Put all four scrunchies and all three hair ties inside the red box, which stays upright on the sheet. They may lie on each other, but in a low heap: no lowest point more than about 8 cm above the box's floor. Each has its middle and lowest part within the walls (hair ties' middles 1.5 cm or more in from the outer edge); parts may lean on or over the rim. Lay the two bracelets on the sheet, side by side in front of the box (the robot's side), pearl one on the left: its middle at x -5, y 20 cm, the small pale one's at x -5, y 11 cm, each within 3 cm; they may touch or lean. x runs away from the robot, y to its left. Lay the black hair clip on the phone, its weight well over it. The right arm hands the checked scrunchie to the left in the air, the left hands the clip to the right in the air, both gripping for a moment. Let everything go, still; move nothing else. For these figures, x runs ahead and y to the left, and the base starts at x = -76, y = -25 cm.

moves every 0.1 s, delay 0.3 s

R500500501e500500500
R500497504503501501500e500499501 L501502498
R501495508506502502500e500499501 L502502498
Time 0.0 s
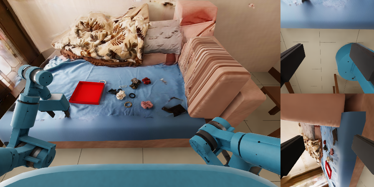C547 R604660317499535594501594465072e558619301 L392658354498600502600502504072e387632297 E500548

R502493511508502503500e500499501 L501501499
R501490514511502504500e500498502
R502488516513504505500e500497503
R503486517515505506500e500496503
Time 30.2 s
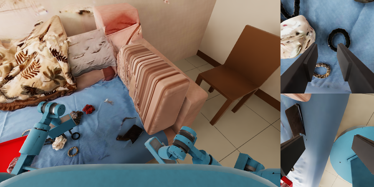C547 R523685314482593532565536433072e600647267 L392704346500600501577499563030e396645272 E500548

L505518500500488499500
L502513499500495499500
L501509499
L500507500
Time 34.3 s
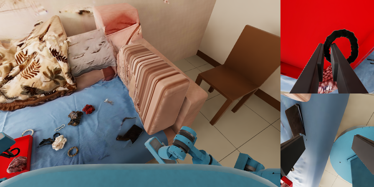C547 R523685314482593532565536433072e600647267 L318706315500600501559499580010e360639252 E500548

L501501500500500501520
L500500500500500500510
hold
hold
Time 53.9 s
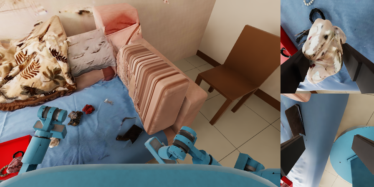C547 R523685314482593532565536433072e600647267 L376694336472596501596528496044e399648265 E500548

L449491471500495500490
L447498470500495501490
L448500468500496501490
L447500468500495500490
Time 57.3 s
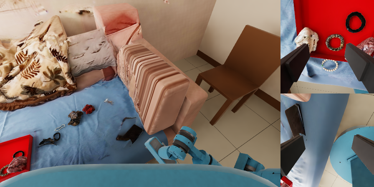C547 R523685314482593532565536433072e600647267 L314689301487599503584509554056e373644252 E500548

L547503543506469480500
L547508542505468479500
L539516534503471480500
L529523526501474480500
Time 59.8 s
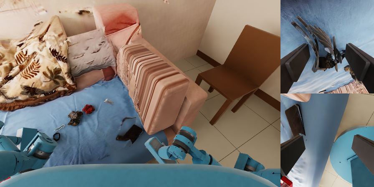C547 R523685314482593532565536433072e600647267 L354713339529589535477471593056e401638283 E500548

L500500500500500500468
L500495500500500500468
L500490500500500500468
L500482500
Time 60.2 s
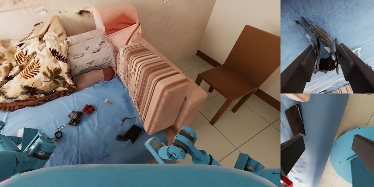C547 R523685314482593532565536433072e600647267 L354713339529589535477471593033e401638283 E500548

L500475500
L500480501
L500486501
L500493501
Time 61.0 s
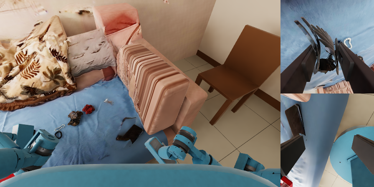C547 R523685314482593532565536433072e600647267 L355702339529589535477471593033e402637286 E500548

R490495509504491499486 L516494505501503501490
R482491517509483497495 L532489511502505502490
R474487524513476496500 L545486514503507502490
R469484528515472494500e498480540 L554484517504508502490
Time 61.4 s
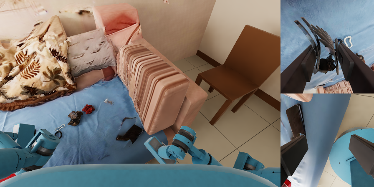C547 R522684315481593533568536436061e600646270 L357702340529589535478471593033e405636286 E500548

R467482532518470492500e496476543 L557481518504508503490
R466481533519470491500 L559480519504509503490
R466482532519471491500 L559481519504509502490e537497490
R465481533521472490500 L560481519503509502490e533499486
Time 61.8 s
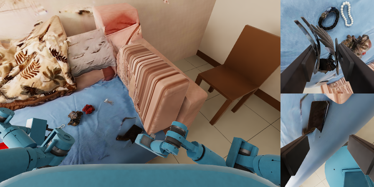C547 R509679325473587542589539475058e599639282 L376695346529589536489466593033e421635286 E500548

R466482532522474488500 L558482517503510503490
R465482531522475487500 L558482517504509503490
R465480532522475487500 L558482516504509503490e493522470
R469483530521478487500 L558482516504511504490
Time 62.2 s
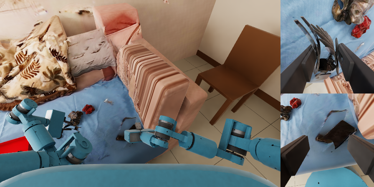C547 R494671339464577553593525528058e595629297 L401686354530588536503461592033e436634283 E500548

R472485527520481488500 L556483516504510504490
R479488519514487491500 L557482517504509503490e494505498
R487492511509492494500 L557482517503509503490e494502504
R494496505505496497500 L553483516503509504490
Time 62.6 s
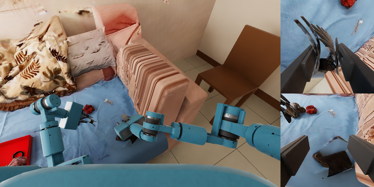C547 R479664352457565562578492562058e588618307 L426678363531587537518456588033e437639274 E500548

R499499501 L548483515504508503490
L536487511503506501490e493499510
Re501505496 L522493507501504501490e487501509
Re501505496 L509497503
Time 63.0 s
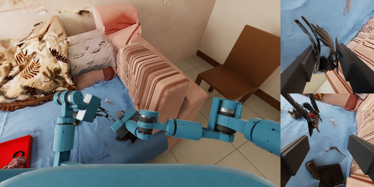C547 R474661356454561565569478569058e584613310 L450671370532587538531453583033e437639276 E500548

hold
hold
hold
R494506507
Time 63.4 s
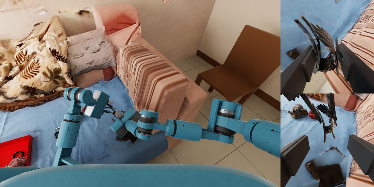C547 R474661356454560565569478569058e584614309 L459668372533587538535452580033e435639279 E500548

R489513513
R487517517
R485520520
R488516517
R492511512
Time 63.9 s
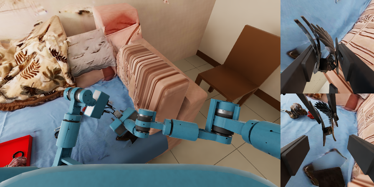C547 R471665360454560565569478569058e581614309 L458668372533587538535452580033e435639279 E500548

R496506506500500500493
R499500500500500500493
R500499500500500500487e500505496
R500500500500500500487e500505496
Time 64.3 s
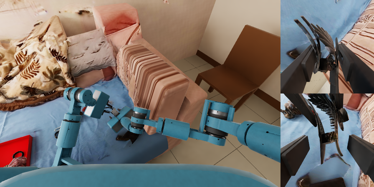C547 R467671367455560565569478569056e576614307 L458668372533587538535452580033e435639279 E500548

R500501500499500500487
R500500500500500500487
R500500500500500500487
R499500499499500501487
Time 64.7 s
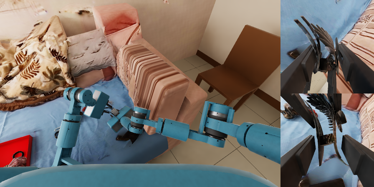C547 R467671367455560566569477569037e575615306 L458668372532587537536452580033e434639279 E500548

R500500500500500501493
R500500500500501500493
R500500499500501500493
hold
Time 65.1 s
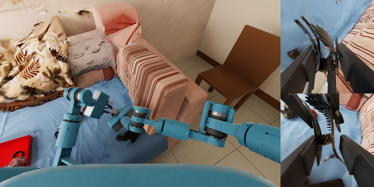C547 R467671367454560566569477569033e575615306 L458668372532587537535452581033e434639279 E500548

hold
hold
L500500500500500500524
L500500500500500500524
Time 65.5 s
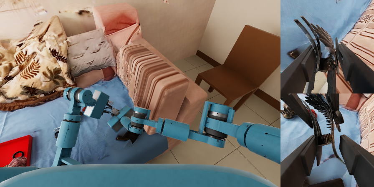C547 R467671367455560566569477568033e575615306 L458668372532587537536452580033e434639279 E500548

L497491497500500500519e481504504
L494483493e474505507
L487472488
L485462484
R506505497498502500490 L489468488e481498512
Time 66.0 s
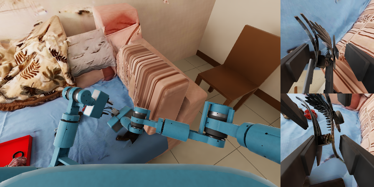C547 R467671367455560566570478568033e575615306 L458665371533587538534452581056e430639280 E500548

R511510493495504500490 L493478493e475499512
R520518483492509499490 L494489496
R530526478490513498490e506522482 L498497500
R535532473489515499490e507525478 Le482501503
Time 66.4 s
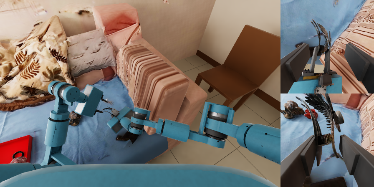C547 R467672365456561565571479568033e576616305 L453652366533587537535452581056e424639284 E500548

R540537469487519499490 Le478501504
R540536468489518498490
R539536469491517497490
R526532480494512498490
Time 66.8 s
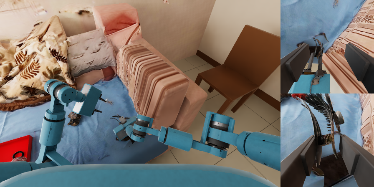C547 R482684355471573562584488553033e578624298 L452650365533587537535452581056e419639286 E500548

R514528488496508499490 Le484500503
R506522494498504499490 Le481500504
R502518499
R500509499500500500526
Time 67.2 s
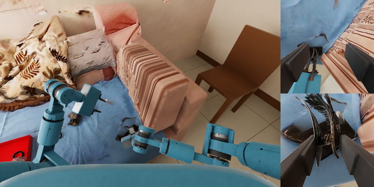C547 R496699345487581558593490535033e580631291 L452650365533587537535452581056e415639286 E500548

R501502500500501500526
R500500500500501500518 Le492500502
Le492500502
hold
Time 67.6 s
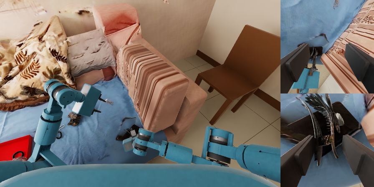C547 R497705344489581557594490533049e579633288 L452651365532587537535452581056e411639287 E500548

hold
hold
R501492495 L495506503501500503516
R502484490 L491512507501501505516
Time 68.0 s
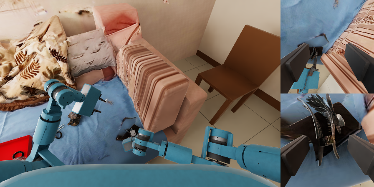C547 R497705344489581557594490532058e579633288 L452650365532587537535452581056e409638288 E500548

R502471485 L482523514501502508506
R503461480 L473532519502502511500
R502468485 L467538521501502514500
R501476491 L465542524501503515500
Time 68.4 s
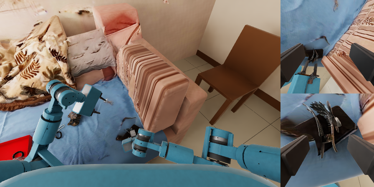C547 R497699341489581558594490532058e579633288 L449654368529588538538453579072e407638288 E500548

R501489496 L464544525501503515500
R500497500 L463544525501503516500
L464542524501503516500
L464542524501503516500
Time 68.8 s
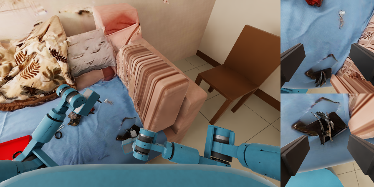C547 R498687335489581557594490532058e581632290 L435671378512591540551460577072e398638288 E500548

L467539523500503514500
L470536520499502513500
L479524515500501509500
L487515509500501506500
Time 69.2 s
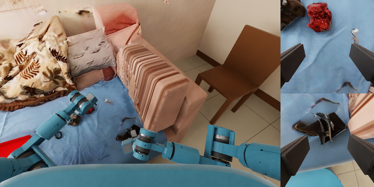C547 R498687335489581558594490532058e581632290 L420690389492591541562472573072e394635291 E500548

L494507504500501503500
L498501501
hold
hold
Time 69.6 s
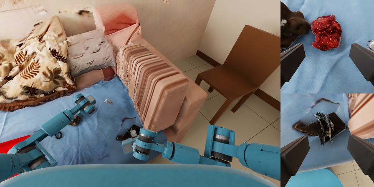C547 R498687335489581558594490532058e581632290 L411699394481589541566481572072e394633295 E500548

hold
L499507501
L498514504500501500500
L496518506
L496520507
L497517506
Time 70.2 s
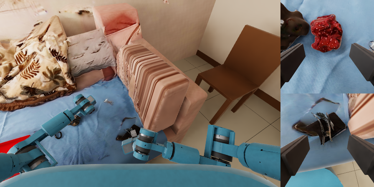C547 R498687335489581557594490532058e581632290 L411701395481589542567481572072e394632295 E500548

L497513506
L498509504
L498507503
L499505502
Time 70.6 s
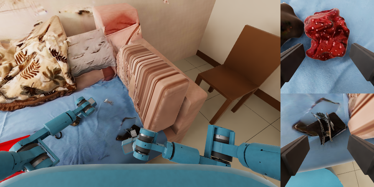C547 R498687335489581557594490532058e581632290 L409709398482589542568481571072e395631297 E500548

L499503502
L499503501499501500460
L500502501499501500460
L500500501500500500460
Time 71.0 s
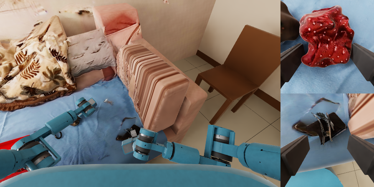C547 R498687335489581557594490532058e581632290 L409712399481589542568481571072e397630298 E500548

L500500500500500500460
L500500499500500500460
hold
L500495500
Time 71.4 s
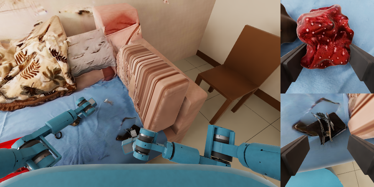C547 R498687335489581557594490532058e581632290 L408712400482589541568481571059e397629299 E500548

L500490500
L501482500
L500475500
L500480501
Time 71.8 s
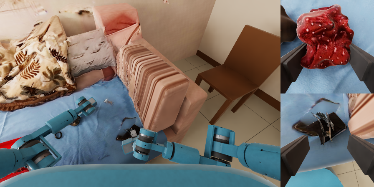C547 R498687335489581557594490532058e581632290 L409710400482589542568481570059e397629299 E500548

L499486501
L500493500
hold
hold
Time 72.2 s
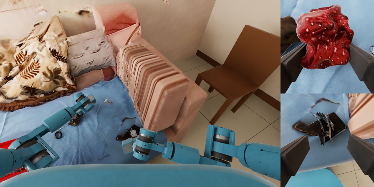C547 R498687335489581557594490532058e581632290 L409702400482589541568481571059e395629299 E500548

hold
L496492497500499500490
L492485495500498500490
L480479487500496499490
L470473478500494499490
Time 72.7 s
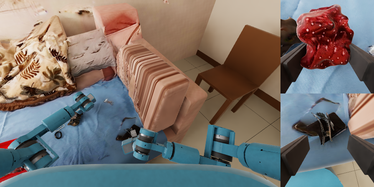C547 R498687335489581557594490532058e581632290 L409700400482589541568481571059e393630298 E500548

L459482471500494500490
L451492466500495500490
L448499464499494500490
L448501463499494500490
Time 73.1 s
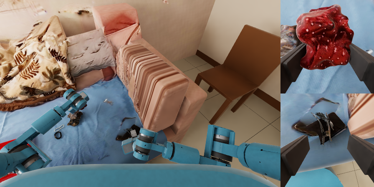C547 R498687335489581558594490532058e581632290 L399691393480589540563481575059e385632293 E500548

L448501463500494500490e472509463
L448502462500494500490e475508461
L449502463500494500490
L448502463499494501490
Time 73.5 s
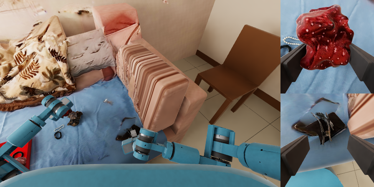C547 R498687335489581557594490532058e581632290 L377689377477590538556481580059e371635279 E500548

L449501463499494501490
L448501462500493500490
L449501463500494500490
L447501462499494501490
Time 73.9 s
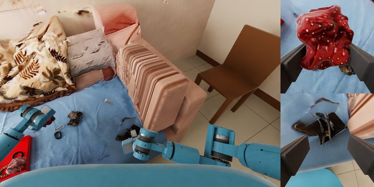C547 R498687335489581558594490532058e581632290 L355690361473590535548481585059e359637263 E500548

L448501462500494501490e487496464
L448501462500494501490e490496463
L449501461500493500490
L448500462500493500490
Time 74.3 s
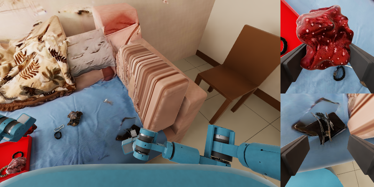C547 R498687335489581558594490532058e581632290 L333690345470590533540481589059e349634247 E500548

L448503461499494501490
L448503462500495501490
L458519469500494500490e505501480
L466533475500493501490e513510490
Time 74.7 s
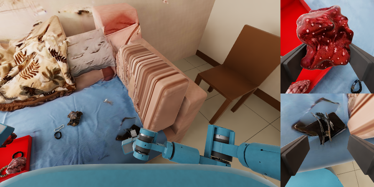C547 R498687335489581558594490532058e581632290 L312690329467590530532480593059e345631232 E500548

L483536486500496500490
L496535495
L500527497
L501518499
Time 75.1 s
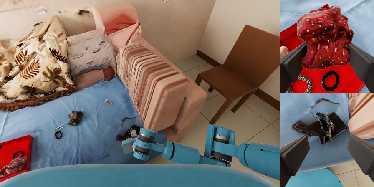C547 R498687335489581558594490532058e581632290 L295699318464589528524480595059e346631225 E500548

L500509500500500500514
L500502500500499500514
L500500500500500500511
hold
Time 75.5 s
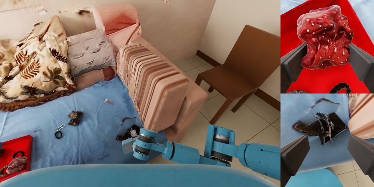C547 R498687335489581558594490532058e581632290 L294709317464589528524480595060e348633226 E500548

hold
hold
L504492498
L508484496
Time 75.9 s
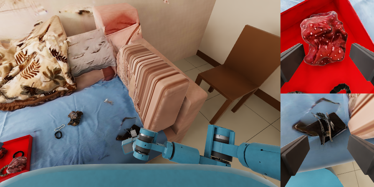C547 R498687335489581558594490532058e581632290 L294710317464589528524480595072e349633226 E500548

L523482503496504499489
L537482510493509498489
L547490521491514497500
L553499529489517496500
L555502532489518496500e501502543
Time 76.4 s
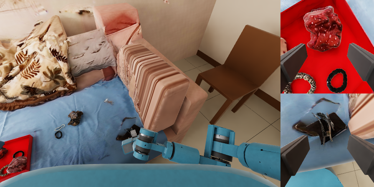C547 R498687335489581558594490532058e581632290 L302704317466591525528484595063e348633226 E500548

L555501533490518495500e506503546
L555502533491517494500
L554501533492517494500
L555501533492518494500
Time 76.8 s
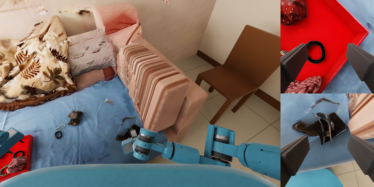C547 R498687335489581558594490532058e581632290 L324703328477596517551497586061e346632241 E500548

L554501533492519494500
L550501530494517493500
L545500527495514493500
L532500519496510496500
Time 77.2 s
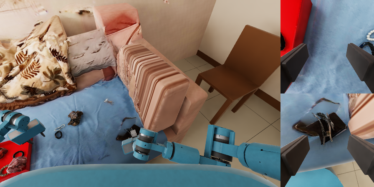C547 R498687335489581558594490532058e581632290 L348705342490599507572502569061e350631261 E500548

L521499514498507497500e514499519
L510500507499503498500
L503500502
hold
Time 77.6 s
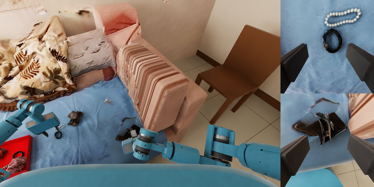C547 R498687335489581558594490532058e581632290 L365705351499600501585501553061e356629276 E500548

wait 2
L499508499500498500500
L498516499501496501500
L497519499501496501500
L499520498
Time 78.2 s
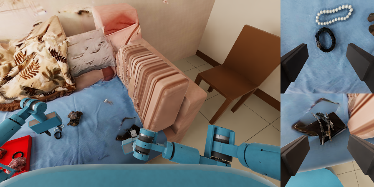C547 R498687335489581557594490532058e581632290 L367706352500600500585500552061e358629277 E500548

L500515499
L500510500
L500506500
L500504499
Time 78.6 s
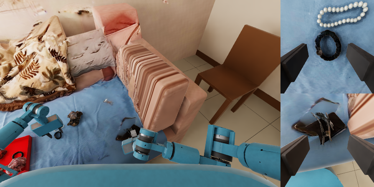C547 R498687335489581557594490532058e581632290 L365713352499600501583500556061e360631277 E500548

L500503499500499500460
L500502500499499500460
L500501500500500500460
L500500501500500500460
